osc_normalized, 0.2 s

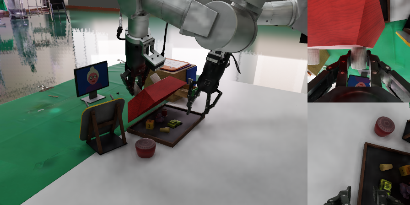R 266 -2 65, 15 43 -89, 97 12 22, 44. L 463 86 147, 33 -35 -88, 29 92 -26, 31. Camera -96 820 501, 50 -76 -40, -84 -55 0

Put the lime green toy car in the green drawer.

[0.188, -0.010, -0.046, 0.212, 0.156, -0.201, 0.26, 0.117, -0.016, -0.026, -0.011, 0.216, 0.009, 1.00]
